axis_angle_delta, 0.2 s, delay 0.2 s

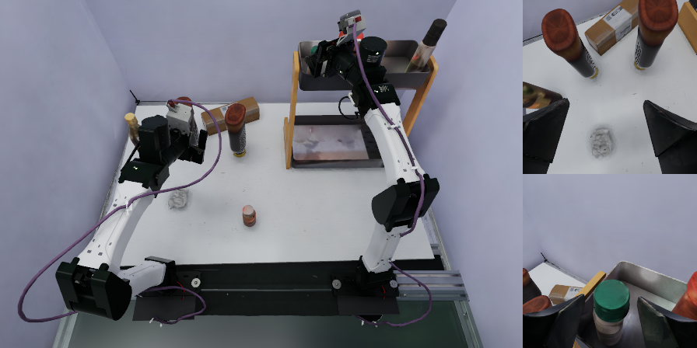R 542 -139 425, 85 52 -3, 52 -86 -2, 63. L 363 234 264, 89 -21 -40, -29 -95 -13, 95. Camera -161 19 949, 51 0 -86, 0 -100 0

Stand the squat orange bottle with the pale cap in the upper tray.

right position: -3.2 -1.0 4.5; rotation: -0.22 -0.31 0.93 2.0; gripper: 8.1
left position: 0.0 0.0 0.0; rotation: -0.33 -0.87 -0.36 0.1
